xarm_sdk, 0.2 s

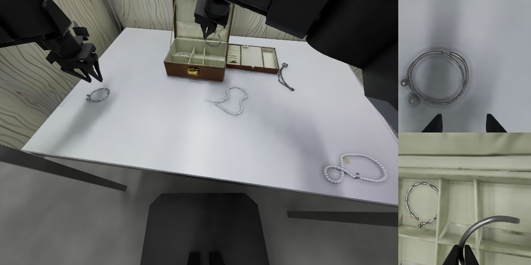R 773 -1 121, 42 19 -89, -12 -96 -26, 4. L 589 365 75, 6 1 -100, 7 -100 -1, 33. Base. Camera 218 25 361, 50 0 -86, 0 -100 0
right.set_servo_cartesian([773.1, -1.4, 120.9, -163.4, -22.5, -13.5])
right.set_gripper_position(34)
left.set_servo_cartesian([589.4, 365.2, 75.1, -179.6, -3.7, 3.8])
left.set_gripper_position(282)
base.move(0.0, 0.0, 0.0)

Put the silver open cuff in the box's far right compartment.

right.set_servo_cartesian([775.9, -3.6, 114.8, -163.4, -22.4, -13.5])
right.set_gripper_position(0)
left.set_servo_cartesian([595.3, 366.8, 51.8, -179.5, -1.5, 4.3])
left.set_gripper_position(285)
